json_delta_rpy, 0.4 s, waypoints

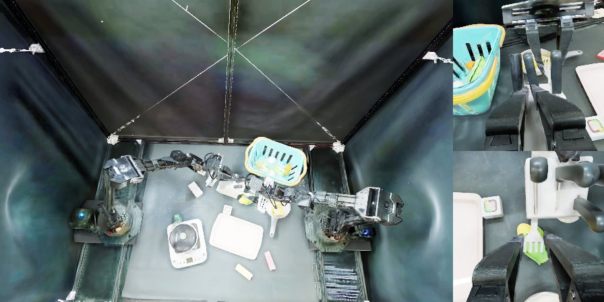R 122 -110 111, 21 63 -75, 95 -32 -1, 21. L 184 -43 145, -27 -93 -23, -96 29 -5, 2. Camera -212 12 1258, 43 -1 -90, 3 -100 3

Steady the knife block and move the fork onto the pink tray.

{"right": {"position": {"x": -4.3, "y": -11.4, "z": 13.2}, "rotation": {"roll": -0.2, "pitch": -0.1, "yaw": 0.3}, "grip": 0.23}, "left": {"position": {"x": -7.5, "y": 7.5, "z": -27.9}, "rotation": {"roll": 3.4, "pitch": 0.4, "yaw": -0.8}}}
